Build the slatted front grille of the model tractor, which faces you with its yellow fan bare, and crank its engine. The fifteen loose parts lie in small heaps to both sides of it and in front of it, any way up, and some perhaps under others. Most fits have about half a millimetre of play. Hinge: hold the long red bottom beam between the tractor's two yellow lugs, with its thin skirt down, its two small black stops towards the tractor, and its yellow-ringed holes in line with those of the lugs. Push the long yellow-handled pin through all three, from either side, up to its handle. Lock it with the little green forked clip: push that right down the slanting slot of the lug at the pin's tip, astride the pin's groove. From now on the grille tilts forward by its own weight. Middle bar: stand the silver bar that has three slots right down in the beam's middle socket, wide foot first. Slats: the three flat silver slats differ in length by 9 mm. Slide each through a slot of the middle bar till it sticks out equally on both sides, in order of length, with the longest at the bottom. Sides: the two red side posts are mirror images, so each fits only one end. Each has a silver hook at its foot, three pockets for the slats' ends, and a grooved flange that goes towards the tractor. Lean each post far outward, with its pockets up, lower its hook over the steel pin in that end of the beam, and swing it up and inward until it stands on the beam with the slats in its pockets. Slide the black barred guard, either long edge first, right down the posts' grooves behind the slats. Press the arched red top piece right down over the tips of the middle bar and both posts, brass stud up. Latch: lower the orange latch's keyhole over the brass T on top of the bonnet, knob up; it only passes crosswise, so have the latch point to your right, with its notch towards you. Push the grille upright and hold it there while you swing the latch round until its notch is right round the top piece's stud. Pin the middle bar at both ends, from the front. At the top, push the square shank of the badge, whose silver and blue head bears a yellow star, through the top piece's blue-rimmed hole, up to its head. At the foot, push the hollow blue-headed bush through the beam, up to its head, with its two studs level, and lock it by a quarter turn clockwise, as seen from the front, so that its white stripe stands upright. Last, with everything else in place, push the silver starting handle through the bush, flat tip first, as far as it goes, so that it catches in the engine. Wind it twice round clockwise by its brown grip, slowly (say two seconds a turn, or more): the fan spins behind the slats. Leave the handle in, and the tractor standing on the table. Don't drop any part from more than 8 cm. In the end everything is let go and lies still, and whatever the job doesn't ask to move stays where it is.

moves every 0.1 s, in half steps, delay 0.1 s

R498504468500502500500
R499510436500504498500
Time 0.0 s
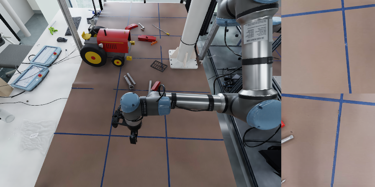C556 R509707722510599505494496600088 L489699314506600493516506598088

R496518384500508498500
R494522342500510498500
R495528312500512496500
R496530294500514496500
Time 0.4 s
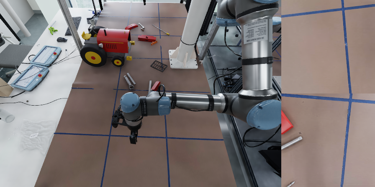C556 R509710708511599505497496600088 L489699314506600493516506598088

R495532284498514496500
R495532280498516496500
R495532278496516494500
R495532276496516494500
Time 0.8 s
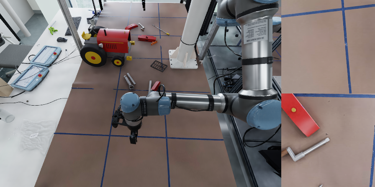C556 R508714683514599503503496600088 L489699314506600493516506598088

R495532276496516492500
R495532274496516492500
R497532276496516490500
R497532276496516490500
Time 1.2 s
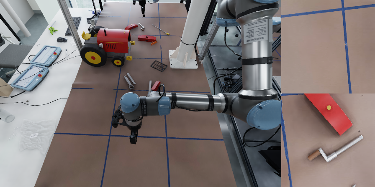C556 R507718656517599500510498599088 L489699314506600493516506598088

R497532276495518488500
R497532276495518488500
R501542282495518488500
R504552290495518486500
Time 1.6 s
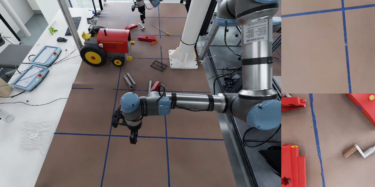C556 R506722629521598497517499599088 L489699314506600493516506598088

R510566339496512490500
R517578389498508492500
R515564435498504496500
R512546465
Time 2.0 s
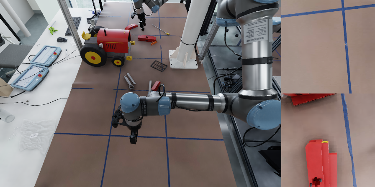C556 R507730611525597495522500598088 L489699314506600493516506598088

R507526484
R504512492
R502506496
R500502496
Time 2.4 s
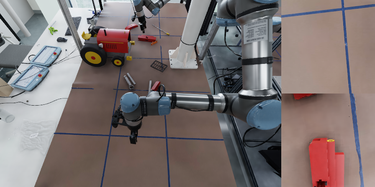C556 R508733609525597494522500597088 L489699314506600493516506598088

hold
hold
hold
hold
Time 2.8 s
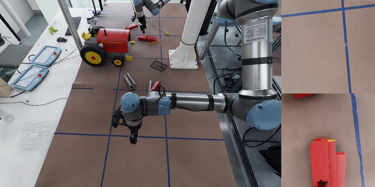C556 R508733609525597494522500597088 L489699314506600493516506598088

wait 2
R498506500
R496512498
R494518496
R492524492
R492526492
R490526492
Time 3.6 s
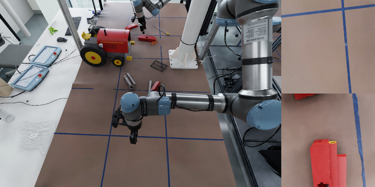C556 R507735608525597494522500597088 L489699314506600493516506598088

R490526492
R490526491
R492528490498498500500
R492528490
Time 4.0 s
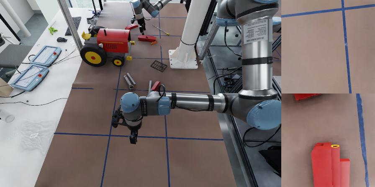C556 R506738607525597494522500597088 L489699314506600493516506598088

R494528492
R494528492
R498528494
R500530494
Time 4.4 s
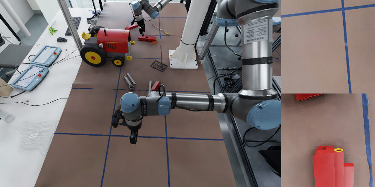C556 R505742606525597494522501598088 L489699314506600493516506598088

R502530496
R504530496
R506530498
R506528498
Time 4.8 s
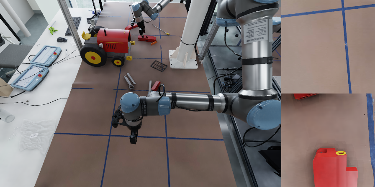C556 R505745606525597494521501598088 L489699314506600493516506598088

R508528498
R508528498
R508530498
R508530500
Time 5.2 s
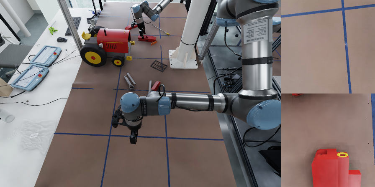C556 R506748605525597494521501598088 L489699314506600493516506598088

R506526500
R506522500
R504516500
R504510500
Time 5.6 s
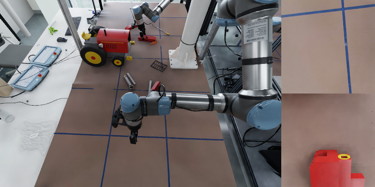C556 R507751605525597494521501598088 L489699314506600493516506598088

R502506500
hold
hold
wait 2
R500500500500500500460
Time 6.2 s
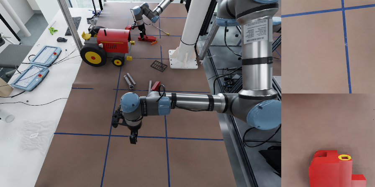C556 R507752605525597494521501598088 L489699314506600493516506598088

R500500500500500500460
R500500502500500500460
hold
R500500502500500500460
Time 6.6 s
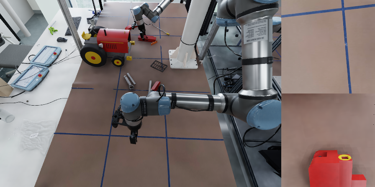C556 R507752605525597494521501598073 L489699314506600493516506598088

R500500500500500500460
R500500500500500500460
R500500500500500500460
hold
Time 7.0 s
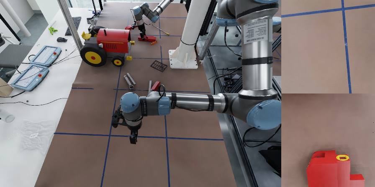C556 R507752605525597494521501598073 L489699314506600493516506598088

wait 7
R500482500 L506494534500502502460
R500464500 L511488566500504506460
R500432498 L522478621500508510460
R498408496 L530468663501510514490
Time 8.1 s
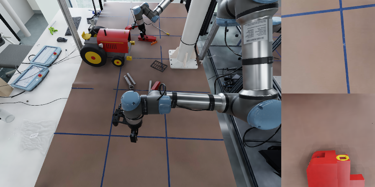C556 R507750605525597494521501598073 L489698318505600493517506598080

R501396480494498504490 L536462694501512516460
R502390464492498506490 L541458714503512518460
R505396444487496511490 L543456724505512518465
R508404426483496515490 L545456728509512518465
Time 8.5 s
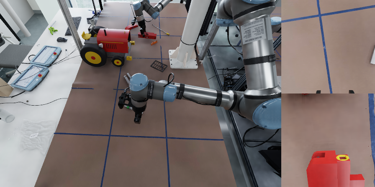C556 R508738603524597492521503598073 L494694342498600493521507597044

R510410413479494517490 L545454730511512517470
R511416405477494519490 L545454730515512517482
R515418401475494517490 L545454732517512515495
R515418399475494517490 L545454732521512515500
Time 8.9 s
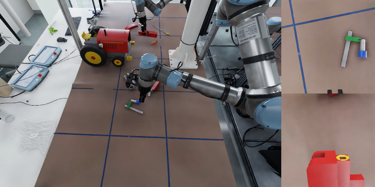C556 R509727592517597484518513598073 L499689369490599498526504596013

R515418397475496517490 L545454732523512513500
R515418397473496517490 L545454732527510511500
R513418395473496517490 L545454732528510509500
R513418395471496515490 L546454734530510509500
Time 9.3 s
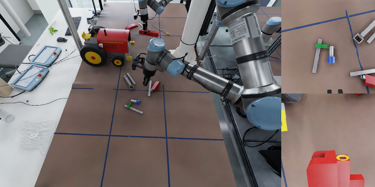C556 R510718581511596474515524596073 L504684397485599508530497595014

R515418395471496515490 L548454734534508506500
R515418395471496513490 L548452734536508504500
R515418395471496513490 L548452736538506500500
R515416395469496514490 L548452736540506498500
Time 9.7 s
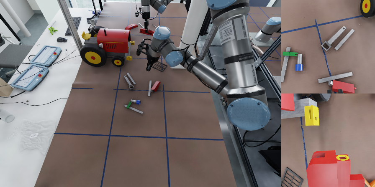C556 R512709568505593463512536593073 L509678425483596522534485593014

R515416395469498512490 L548452736540506494500
R515416395469498512490 L548452734542506492500
R515416397469498512490 L548452734544506490500
R515416397466498510490 L550452734543506488500
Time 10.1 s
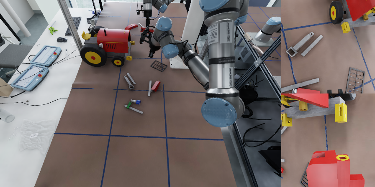C556 R514699556501588452509548587073 L514673453486591538536468588014

R515416397466498510490 L548452734545506484500
R515416395466498510490 L550452734545504480500
R517416395466498508490 L550452734547504476500
R517416395466496508490 L550452734547504474500
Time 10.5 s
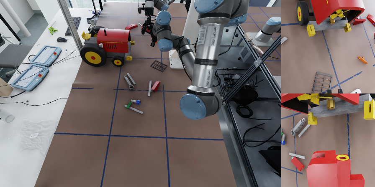C556 R515690544498580440506560580073 L520667481493583555534450580014

R514426409470498505490 L544458702541504476500
R512438425474498505490 L536464670533504478500
R507456448482498503490 L526474617523502485500
R504472468488498503490 L516484573514502491500
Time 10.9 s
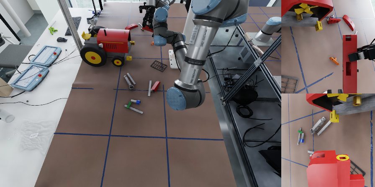C556 R517681534497573431504569572073 L525663504501573568530435570014

R503484482494500500490 L510492540508502496500
R502492490 L505496520
R502496494 L502498510
R502496496 L502498506
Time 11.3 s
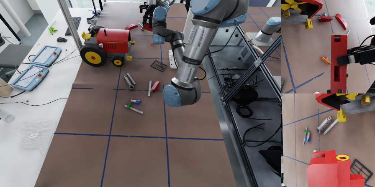C556 R517680532497571430504571571073 L526662509503571570529432567014

R500498496
R500498498
hold
hold
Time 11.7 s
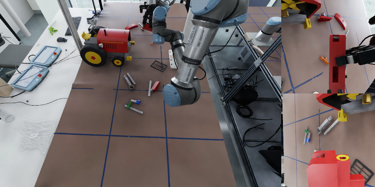C556 R517679531497571429504571571073 L526661510504571570529432567014

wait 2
L493518514
L485536531500498502500
L482552547
L481562559500496504500
L485564563
L491566565
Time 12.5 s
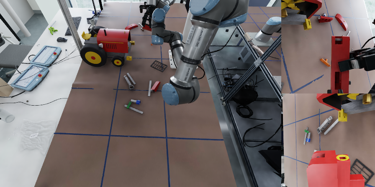C556 R517679531497571429504571571073 L524668515502571570529432568014

L495556556
L498548548
L500536536
L499526528
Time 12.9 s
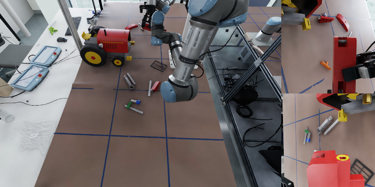C556 R517679531497571429504571571073 L523674522501571570529433568014

L499516518
L499510512
R502494498 L500506508
R502496498 L500502504
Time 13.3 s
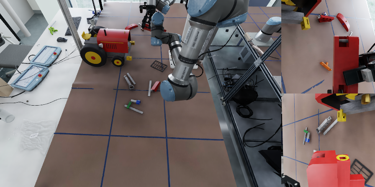C556 R517680532497571430504570571073 L523676524501571570529433568013

R502496498
R500496498
hold
hold
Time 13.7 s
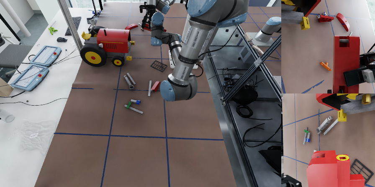C556 R517679531497571429504571571073 L524677524501571570529432568013

hold
hold
hold
L500500500
L500498502
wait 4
L500500500500500500487
L500500500500500500487
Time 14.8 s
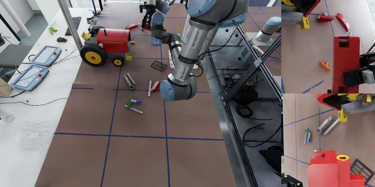C556 R517679531497571429504571571073 L523676524501571570529433568013

L500500500500500500487
hold
L500502498500500500491
L500502498500500500492
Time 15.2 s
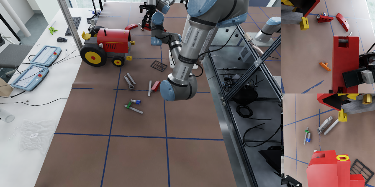C556 R517679531497571429504571571073 L524676524501571571529432568009

L500502498500500500492
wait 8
R500502500500500500514
R500502500500500500511
R500502500500500500511
R500502500500500500511
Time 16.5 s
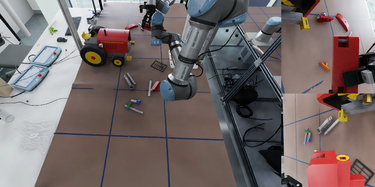C556 R517679531497571429504571570073 L523676524501571571529432568009

R500502500500500500511
hold
hold
hold
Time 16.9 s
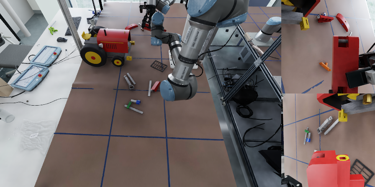C556 R517679531497571429504571570084 L523676524501571570529432568009

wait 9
R501476524
R502454546
R512434588504506496500
R522422621508510492500
R549468638519526477500 L496510502496492494492
R573516645528538467500 L492522504491482488492
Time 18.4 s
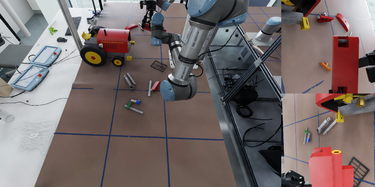C556 R519672542497572431507569572084 L523677524501571570529432568009

R593564644536548458500 L482548509485462477492
R605594641542554456500 L473572511478442467492
R613612641548554458500 L465590512472426459492
R615620641550554461500 L459602512470416455492
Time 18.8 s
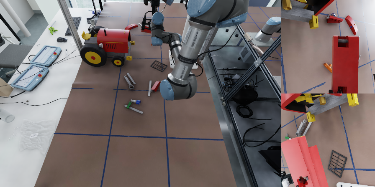C556 R530680559498582443533554577084 L521683525497576565510435576009

R617624640554552467500 L454606508468410456492
R617626640555550473500 L452608506468406458492
R617626640557546479500 L448608505468402462492
R617626640557544485500 L446608503468400466492
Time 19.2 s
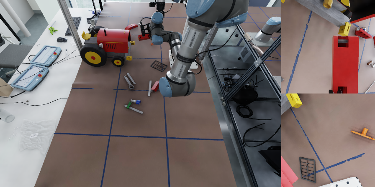C556 R544696576500593463556530577084 L516696526490585551469448580009

R617624640556540491500 L444608501470398469492
R615624641556536497500 L440610499471398473492
R615624641554530503500 L436614497471396477492
R613624641552526507500 L432618497471394483492
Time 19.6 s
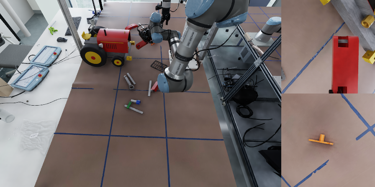C556 R558712592499599487569510571084 L509709526483593534432464564009

R613624639549522514500 L428626498473394487492
R613624639547518518500 L424632498474392493492
R607630637543514522500 L402628501476406497492
R599636631539510524500 L380622504480418499492
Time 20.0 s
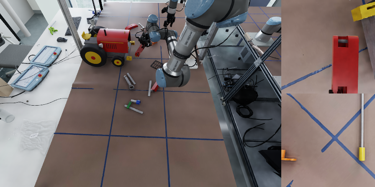C556 R572727609494600508576500565084 L500725526478596514409474531009

R569626605527506519500 L378594506486444501492
R542618576519502513500 L380568508490464500492
R520584547510500508500 L412540506496480500492
R507556526 L442522505498490500492
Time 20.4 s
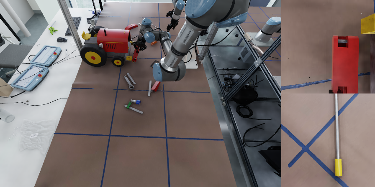C556 R580742621487597519577498564084 L486736527476597503404476511009

R503530512 L466510504
R500514504 L480502503
R500506502 L488500503
L492498500
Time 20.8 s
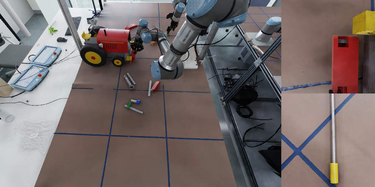C556 R581746623486597520577498564084 L482737527476597502403476510009

L496498500
hold
hold
hold
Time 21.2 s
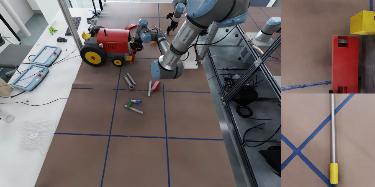C556 R581746623486597520577498564084 L482737527476597502403476509009

hold
L500490500
L500482502
L498478500
L498474500
L498472500
L500472500
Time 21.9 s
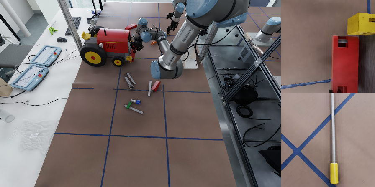C556 R581746623486597520577498564084 L481735527476597502403476509009

L500470502
L500468502
L500470502
L500468502
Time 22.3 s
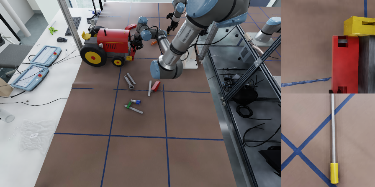C556 R581746622486597520577498564084 L481731527476597502403476509009

L500468502
L500470502
L500468502
L500468502
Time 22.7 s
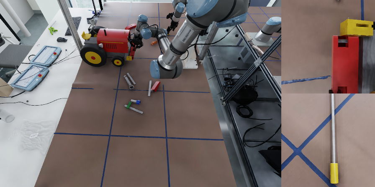C556 R581746623486597520577498564084 L481728527476597502403476509009

L498468502
L498468502
L496468502
L496470502
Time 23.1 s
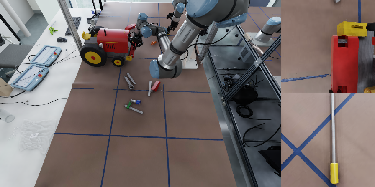C556 R581746623486597520577498564084 L481724527476597502403476509009

L496478502
L496484502
L498488502
L498492502
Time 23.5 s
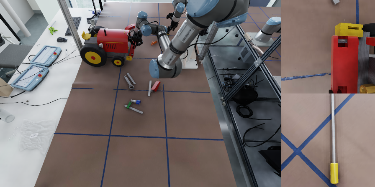C556 R581746623486597520577498564084 L481722527476597502403476509009

L500496502
hold
hold
hold
R494504504498500500460
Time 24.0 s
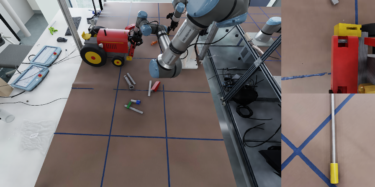C556 R581746623486597520577498564084 L481721527476597502403476509009

R490506508498500502460
R487510513498500502460
R483510517
R481514517498500502460
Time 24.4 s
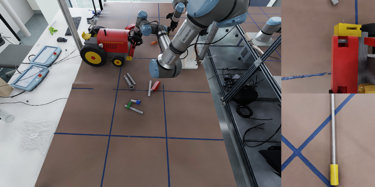C556 R580746623486597519577499564057 L481721527476597502403476509009

R483516517498500502470
R485520515498502502484
R487522513498502502484
R490524508498500502490
